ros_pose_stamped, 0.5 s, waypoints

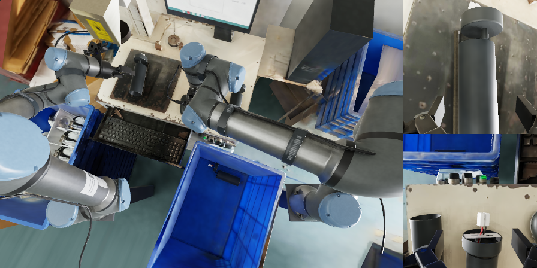R 397 -24 129, -18 -17 -97, 26 94 -22, 77. L 593 358 95, 34 -43 -84, -10 -90 42, 80. Camera 102 1 868, 24 0 -97, 0 -100 0
right_pose: {position: {x: 0.3966, y: -0.0240, z: 0.1291}, orientation: {x: -0.141, y: -0.982, z: 0.099, w: 0.079}}
right_gripper: {position: 0.0771}
left_pose: {position: {x: 0.5927, y: 0.3583, z: 0.0947}, orientation: {x: 0.958, y: -0.011, z: 0.181, w: 0.220}}
left_gripper: {position: 0.0803}

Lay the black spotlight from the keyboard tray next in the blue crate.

right_pose: {position: {x: 0.5233, y: -0.0354, z: 0.1330}, orientation: {x: -0.171, y: -0.972, z: 0.145, w: 0.069}}
right_gripper: {position: 0.0774}
left_pose: {position: {x: 0.5928, y: 0.3583, z: 0.0957}, orientation: {x: 0.959, y: -0.015, z: 0.182, w: 0.219}}
left_gripper: {position: 0.0802}
